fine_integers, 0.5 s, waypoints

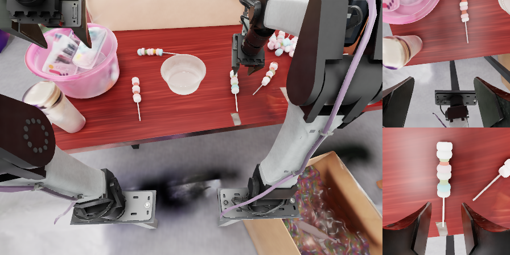R 405 -193 97, 42 -1 -91, -5 -100 -2, 43. L 279 241 308, 45 1 -89, 0 -100 -1, 87. Camera -83 -3 566, 50 -3 -87, -3 -100 1
40542,-19328,9674,-30602,804,-6808,4304,27911,24141,30776,-30428,36,-7276,8700

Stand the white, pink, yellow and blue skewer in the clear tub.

42010,-18789,7454,-30686,933,-6967,4260,27910,24140,30777,-30428,37,-7276,8700
